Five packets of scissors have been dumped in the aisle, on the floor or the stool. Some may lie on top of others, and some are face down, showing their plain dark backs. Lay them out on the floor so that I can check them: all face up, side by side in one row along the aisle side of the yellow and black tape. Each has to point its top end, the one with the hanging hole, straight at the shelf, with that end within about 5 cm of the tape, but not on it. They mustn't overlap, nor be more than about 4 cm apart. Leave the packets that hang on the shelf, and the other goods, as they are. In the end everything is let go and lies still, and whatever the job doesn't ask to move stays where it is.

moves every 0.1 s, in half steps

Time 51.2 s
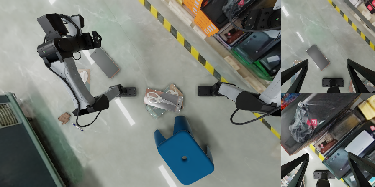C602 R589640317499590544600501501098 L410635312497587550600501505098

L490514490493500495493
L478530482486498491493
L465554468480496484483
L461572457475498479486
L456590444475498466476
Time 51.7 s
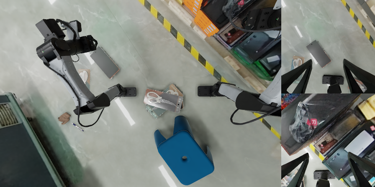C602 R589640317499590544600501501098 L402643308498591542599496512075

L455598438475496458482
L452612434478492443472
L454618436482490432481
L457620439495486424478
L462618443504482420487
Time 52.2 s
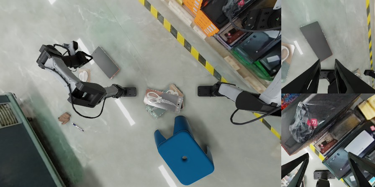C602 R589640317499590544600501501098 L385669294525592530588466532034

L469614449516478417493
L470608461524474419500
L474600473530474427500
L476592482531474434500
L486580493529478451500
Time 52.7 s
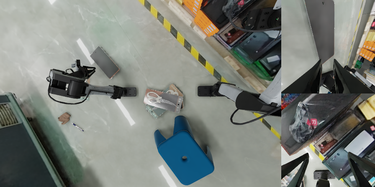C602 R589640317499590544600501501098 L376695284557570544555428544031

L492572500528482466500
L501556506522488479500
L506550507518492486500
L508536509512494489500
L510528508510496490500
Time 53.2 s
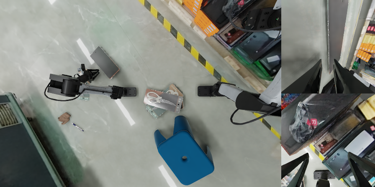C602 R589640317499590544600501501098 L374709283559562551547422541031

L511512506508494488500
L513500505507494486500
L515494503505496487500
L515494501505496487500
L515494501505496487500
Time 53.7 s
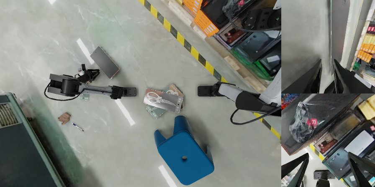C602 R589640317499590544600501501098 L374711284559562552547421540031

L515494501505496487500
L515494501503498487500
L516496499502500489500
L514496499500500492500
L512496498499502494500
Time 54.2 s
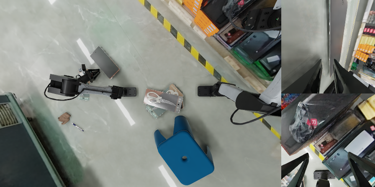C602 R589640317499590544600501501098 L375711285560558555544418538030

L507496496
L505496497
L505496497
L504496497
L504496497
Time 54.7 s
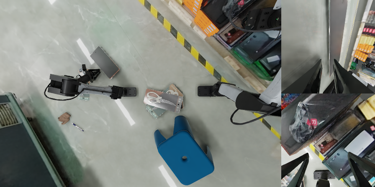C602 R589640317499590544600501501098 L375710284561557555543418538030

L504496497
L502496498
hold
hold
hold
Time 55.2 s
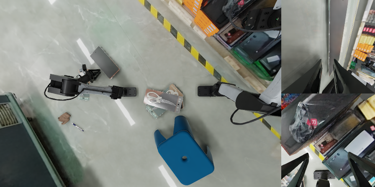C602 R589640317499590544600501501098 L376710284562557554542418539030

hold
L504502507
L511506514
L519506521
L519506525
L512506530502496508500
L506506531503496514500
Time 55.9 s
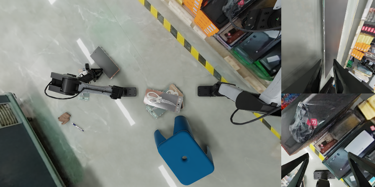C602 R589640317499590544600501501098 L382710285566554552537416540030

L501506535503496516500
L499506537506494517500
L493494534508494517500
L488484529508494517500
L486468529508494517471
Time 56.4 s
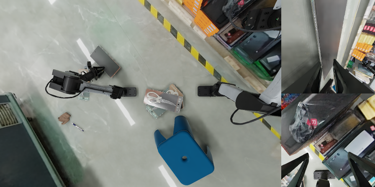C602 R589640317499590544600501501098 L386710288566556551539417541021

L492450530509494514471
L499442533509494513489
L503446532506494511493
L508448531506494509495
L513446532505494505500
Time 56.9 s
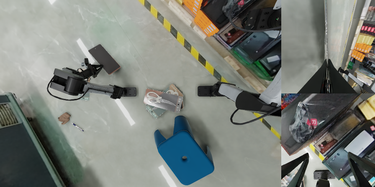C602 R589640317499590544600501501098 L387701292563558552543419539004

L507460525505494503500
L504474518504494501500
L498484513504492501498
L498484513506494501498
L498484513506494501498
L498484513506494501498
L498484513506494501498
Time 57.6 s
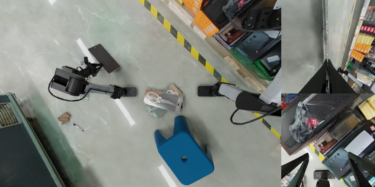C602 R589640317499590544600501501098 L388699294563559552543419540003

L498484513506494501498
L497486513507496503498
L496490511507496503498
L498496509
L497500505
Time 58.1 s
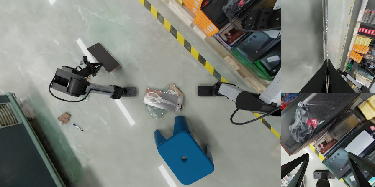C602 R589640317499590544600501501098 L389697295562558554541418540003

L495502503
L495502503
L494502501
L496502501
hold
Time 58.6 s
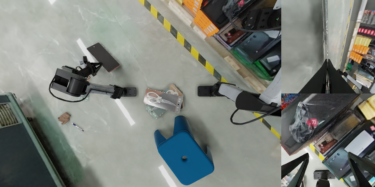C602 R589640317499590544600501501098 L388697295561557555542418540003

hold
hold
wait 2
L500478500
L500458498
L500426502502506510498
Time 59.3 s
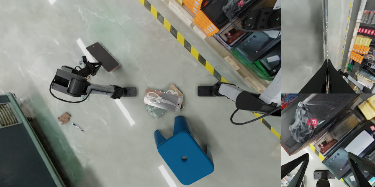C602 R589640317499590544600501501098 L388696295560558555543419539003

L501400506502512518498
L507392515503524532498
L514398518501534543498
L519416523494546548498
L515430525490550553498
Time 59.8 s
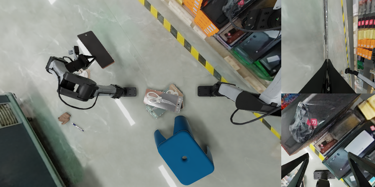C602 R589640317499590544600501501098 L389675302552570550570432523003

L511444533487554558498
L507450535488556560498
L505456542489556564498
L500460549489556566498
L496472560491554567498
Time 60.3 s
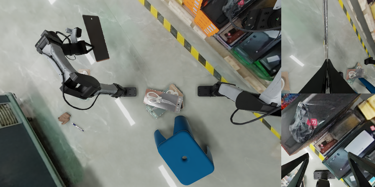C602 R589640317499590544600501501098 L395661314537587533593464490003

L492482569492554569498
L487496586492552571498
L484502601494550573498
L483506624499548576498
L480510643504548579498
